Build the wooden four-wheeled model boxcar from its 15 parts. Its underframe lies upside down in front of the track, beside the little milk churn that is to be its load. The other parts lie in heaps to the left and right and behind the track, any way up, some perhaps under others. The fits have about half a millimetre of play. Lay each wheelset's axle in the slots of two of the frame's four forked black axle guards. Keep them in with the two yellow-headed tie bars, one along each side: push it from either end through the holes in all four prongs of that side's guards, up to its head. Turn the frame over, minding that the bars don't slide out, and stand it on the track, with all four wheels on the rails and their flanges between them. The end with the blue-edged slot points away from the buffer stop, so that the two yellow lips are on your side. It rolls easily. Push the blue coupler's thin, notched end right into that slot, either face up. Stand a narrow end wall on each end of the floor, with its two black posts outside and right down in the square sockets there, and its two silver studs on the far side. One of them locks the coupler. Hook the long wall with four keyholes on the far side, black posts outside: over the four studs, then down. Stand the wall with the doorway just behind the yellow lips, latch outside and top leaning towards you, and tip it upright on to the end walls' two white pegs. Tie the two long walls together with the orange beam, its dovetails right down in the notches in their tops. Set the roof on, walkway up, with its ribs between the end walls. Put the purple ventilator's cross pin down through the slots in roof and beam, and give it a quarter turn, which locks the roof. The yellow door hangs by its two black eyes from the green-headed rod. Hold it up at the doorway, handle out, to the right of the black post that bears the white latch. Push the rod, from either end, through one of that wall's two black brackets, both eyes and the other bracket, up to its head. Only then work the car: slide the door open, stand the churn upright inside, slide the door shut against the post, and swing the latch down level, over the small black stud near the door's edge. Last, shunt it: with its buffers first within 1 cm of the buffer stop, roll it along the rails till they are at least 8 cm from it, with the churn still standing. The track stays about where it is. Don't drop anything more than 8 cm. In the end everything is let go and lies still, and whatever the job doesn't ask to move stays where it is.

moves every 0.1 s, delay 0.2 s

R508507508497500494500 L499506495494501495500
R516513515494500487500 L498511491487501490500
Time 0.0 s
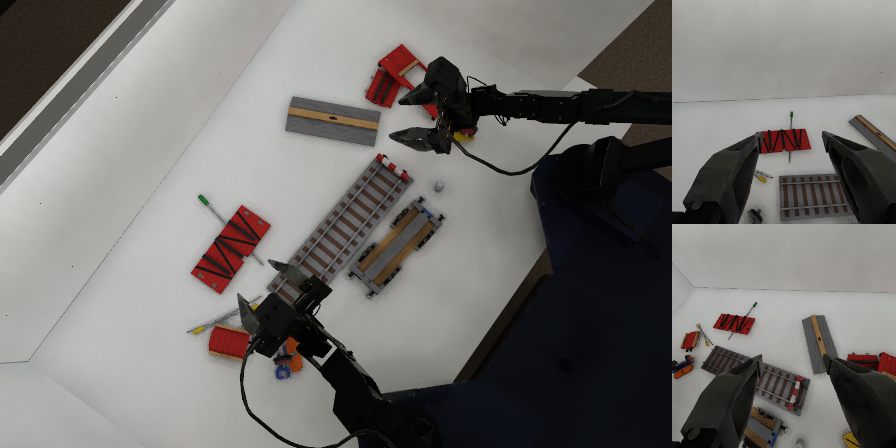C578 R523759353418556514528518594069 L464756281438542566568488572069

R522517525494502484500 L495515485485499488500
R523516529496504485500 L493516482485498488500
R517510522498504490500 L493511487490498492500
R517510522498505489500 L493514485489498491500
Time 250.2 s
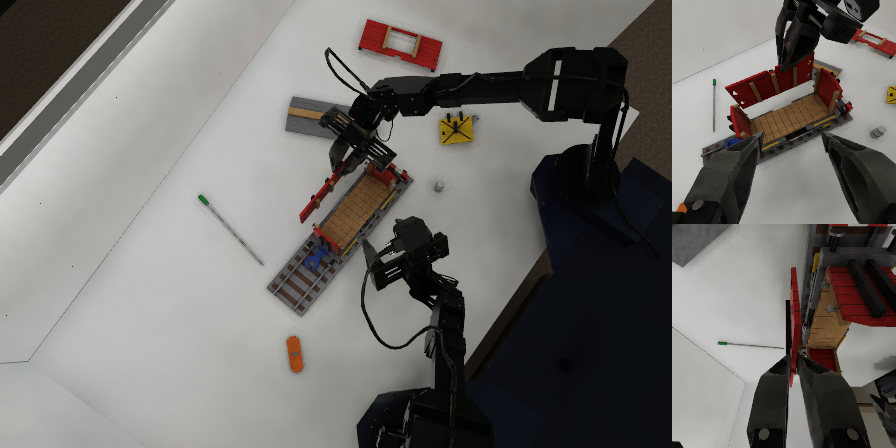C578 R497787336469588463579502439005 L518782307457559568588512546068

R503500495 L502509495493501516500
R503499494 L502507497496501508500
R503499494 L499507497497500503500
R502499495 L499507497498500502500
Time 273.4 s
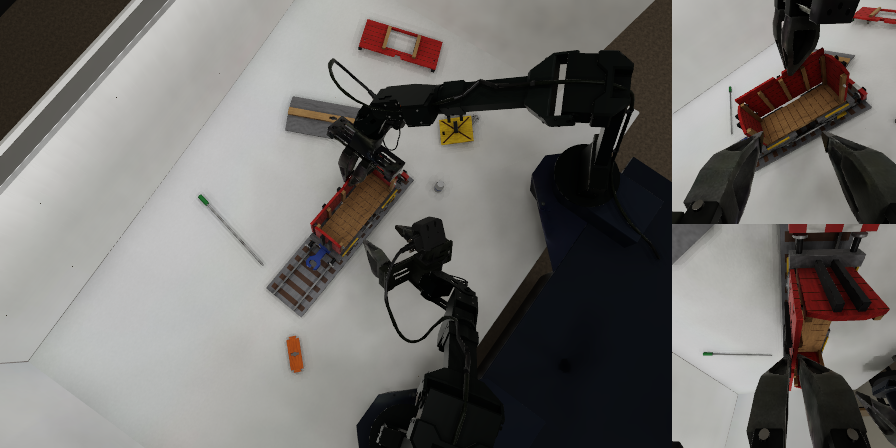C578 R502787332477590464579496439005 L519784306447556564585531543069

hold
R500499501
R500499500499500501497
R501499500
hold
R501500500
R501500500
hold
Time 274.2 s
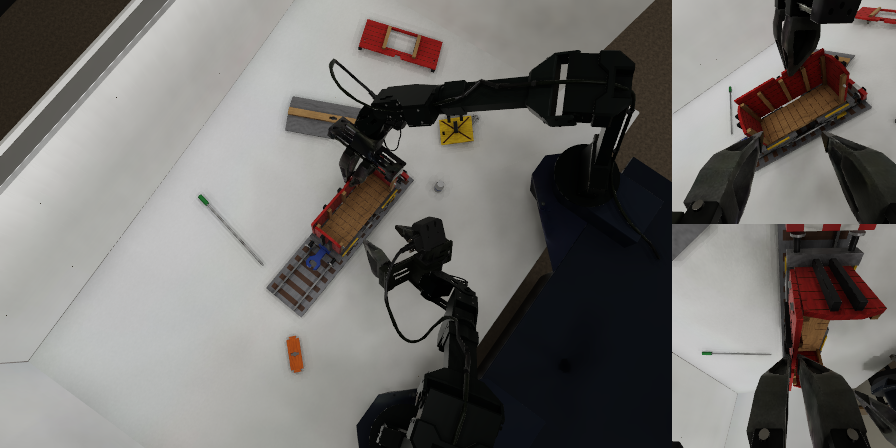C578 R502787332477590463579495439005 L519784306447556564585531543069

hold
hold
hold
hold
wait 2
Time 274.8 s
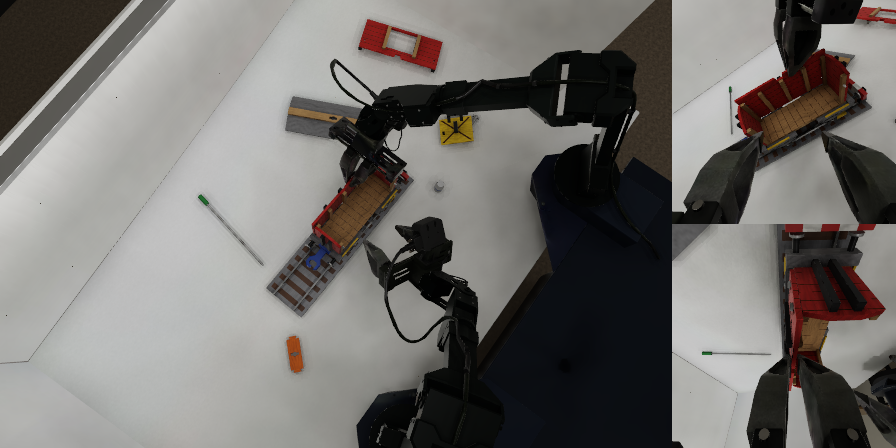C578 R503787332477590463579495439005 L519784306447556564585531543069

hold
R501500500
R501500499500499500497
R501500499500498500497
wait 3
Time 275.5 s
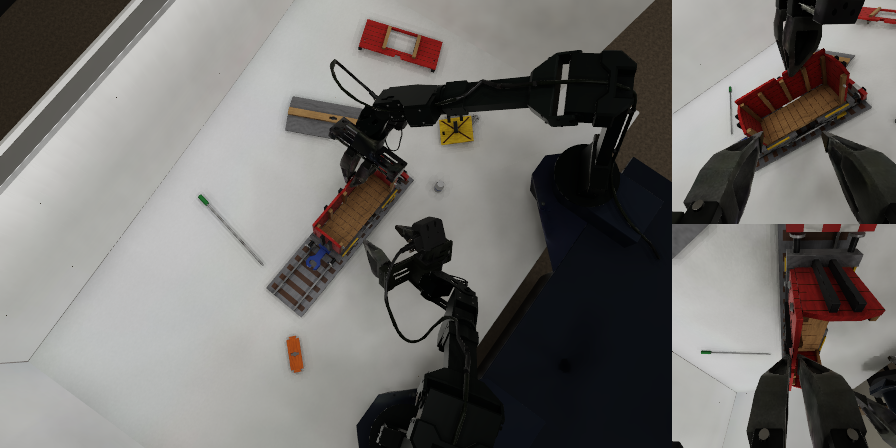C578 R503787332477590463580496440005 L519784306447556564585531543069

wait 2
R499500500
R499500499
R498501499
R498501499
R498502499
R499503500
R499503501
R500503502499500501497
R501504503
R502504504
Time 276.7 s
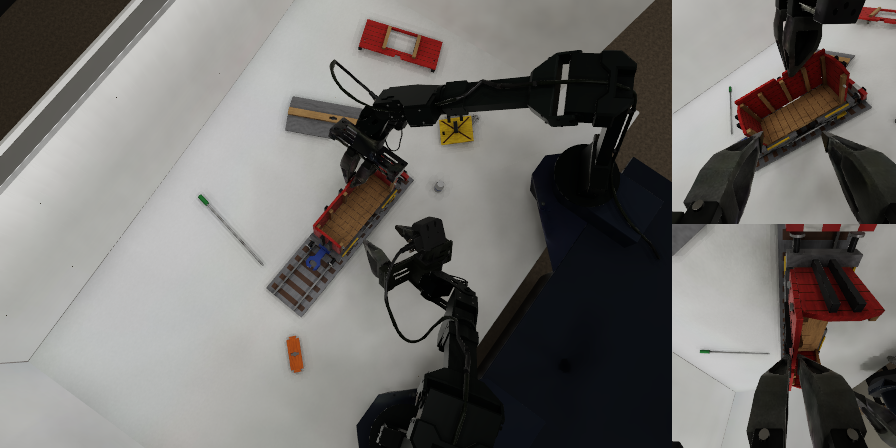C578 R503787331477590462581496441005 L519784306447556564585531543069

R503504505
R503504504
R502504503501501498497
R501504502
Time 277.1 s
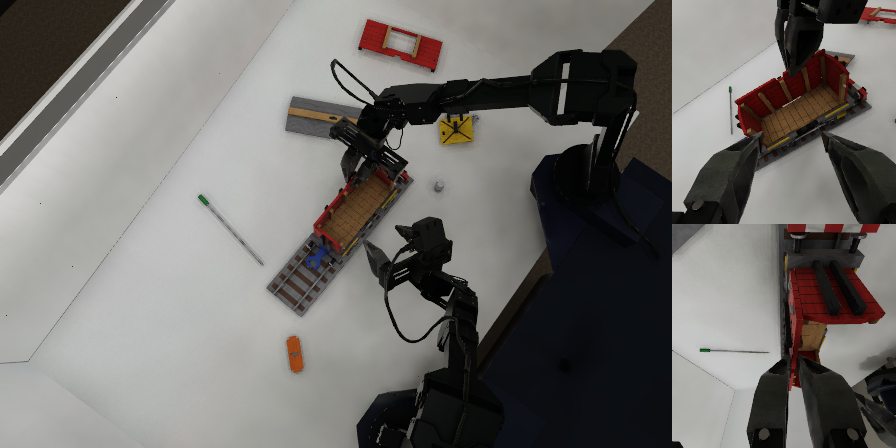C578 R503787332476589461581496441005 L519784306447556564585531543069

R500505501
R499505500
R499506500
R499507499
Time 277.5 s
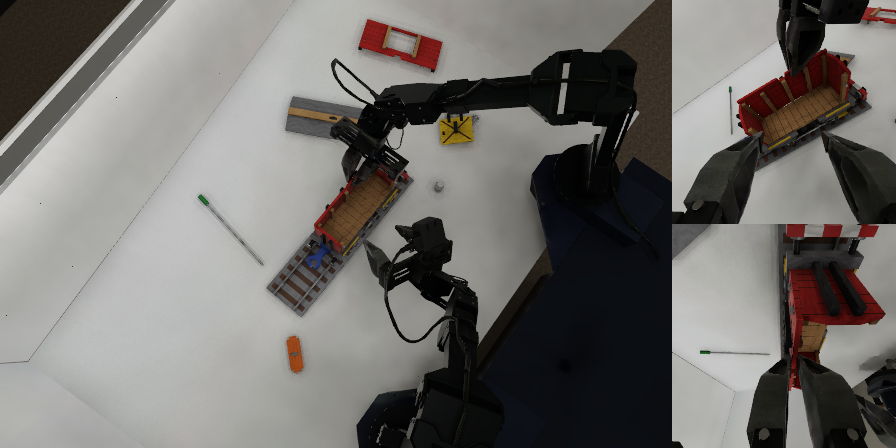C578 R503787332477589462581496441005 L519784306447556564585531543069

R499506500
R499506500
R500505499
R500505499
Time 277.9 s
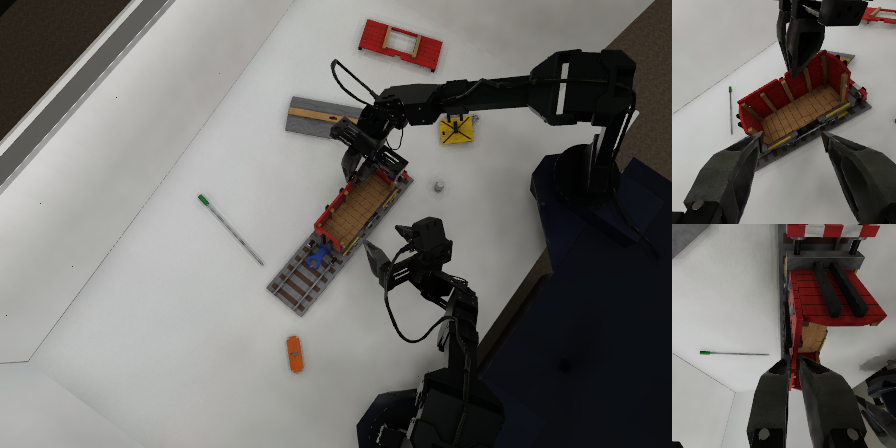C578 R503788332477590462581496441005 L519784306447556564585531543069

R500503500
R500502500
hold
hold
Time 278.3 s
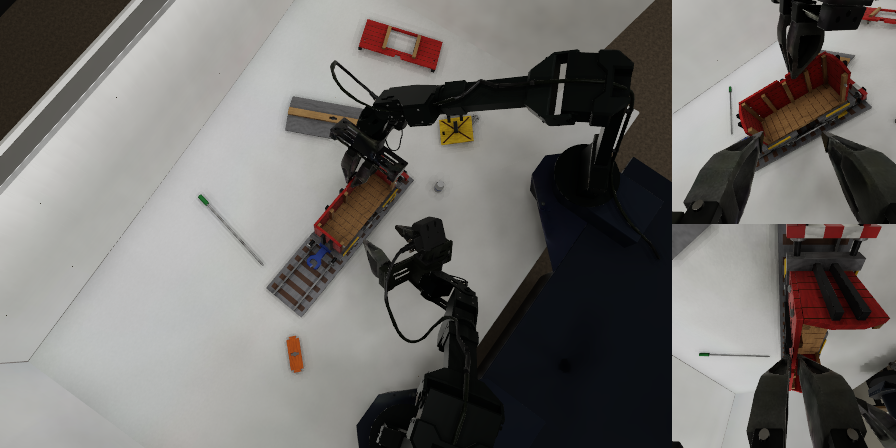C578 R503789332477590462580496441005 L519784306447556564585531543069

hold
R499500500501500500514
R499500500501500500510
R499500500500500500506
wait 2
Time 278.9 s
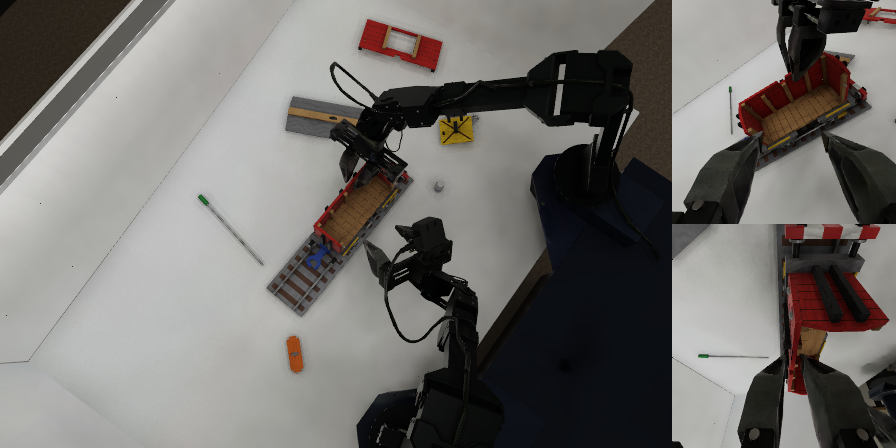C578 R503789332478590463580495441014 L519784306447556564585531543069

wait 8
R504486507
R508473511
R511467518505498499500
R512467522510497497500
R516479528514495495500
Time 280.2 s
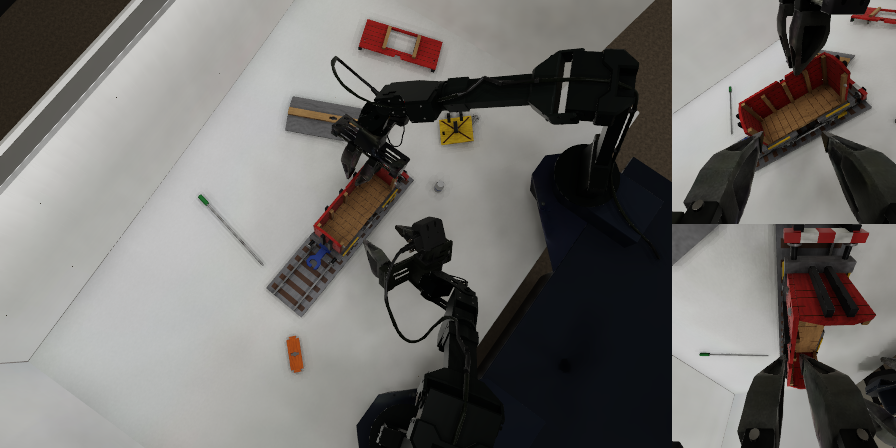C578 R505784335479591463581495441014 L519784305447556564585531543069

R519488533516495495500
R517494531514496496500
R518498533512497496540
R520502535511497496540
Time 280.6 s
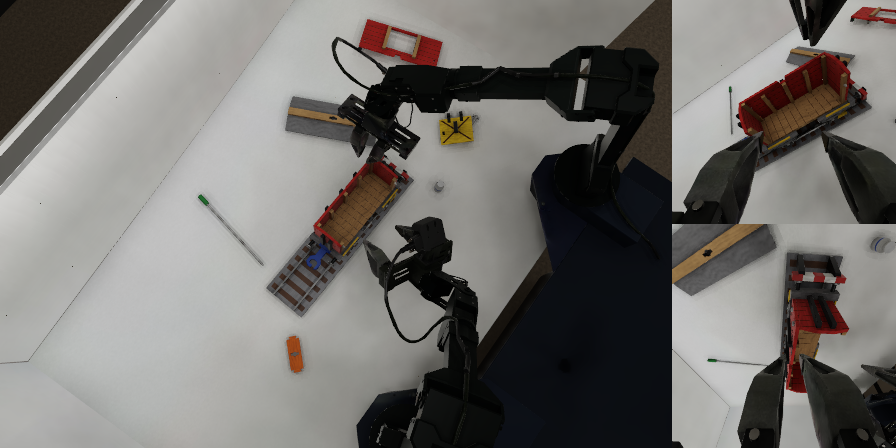C578 R511779345486597478584499446014 L519784305447556564585531543069

R522504538512496496540
R517504526508497497523
R518506524507497497511
R520509527508496497500
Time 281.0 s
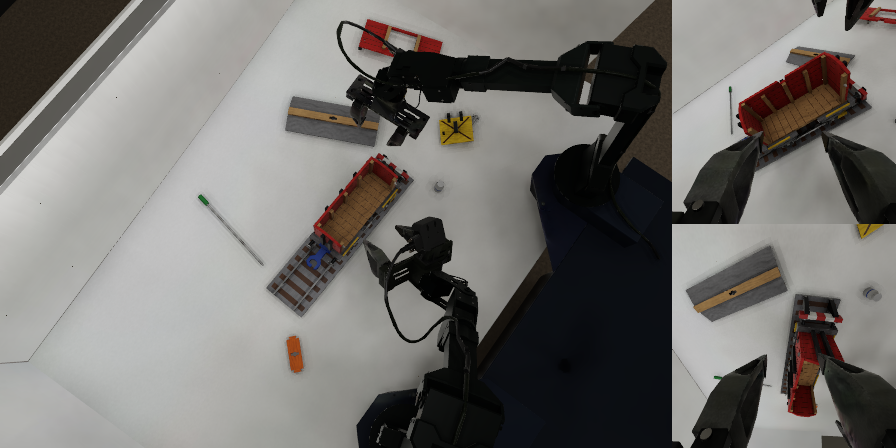C578 R516780356491599489586502448066 L519784305447556564585531543069

R523511534510496496500
R517507525507498497500
R518508525507498497500
R519510527508496497500
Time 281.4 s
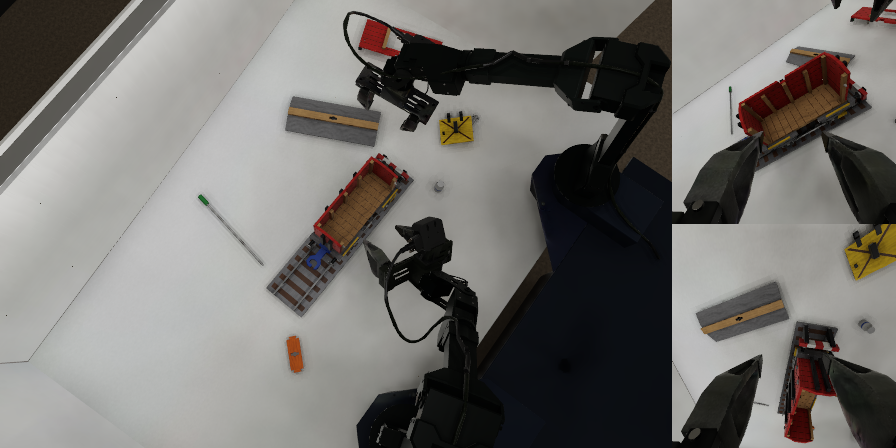C578 R520783365494600497587504451069 L519784305447556564585531543069

R522513534509496496500
R517509525506498497500
R517511523506498497500
R519515526507497496500
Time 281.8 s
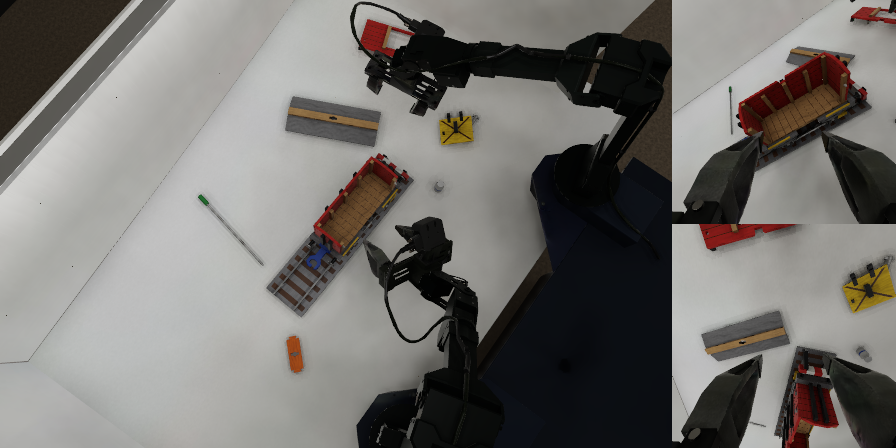C578 R525785375496600505589506454069 L519784305447556564585531543069

R523519532508496495500
R518515524506498496500
R517515523506497496500
R518517525507496495500
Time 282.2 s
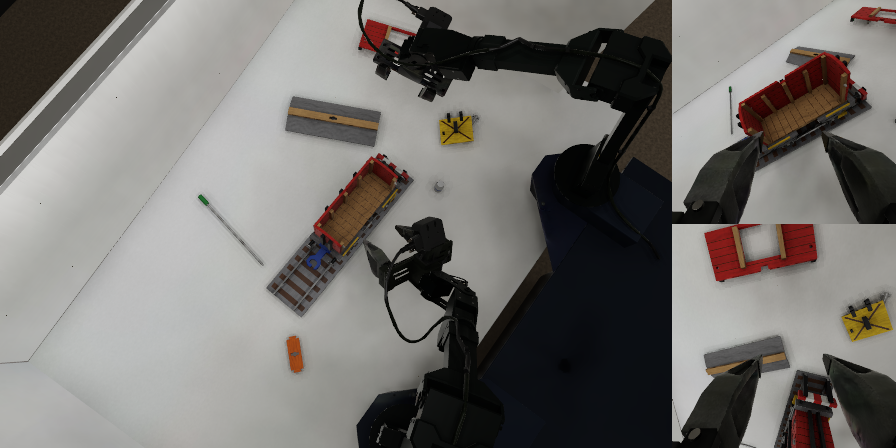C578 R531789386499599514590507457069 L519784305447556564585531543069

R522520532509496494500
R518515523506498496500
R517516521506497496500
R519519524508496495500
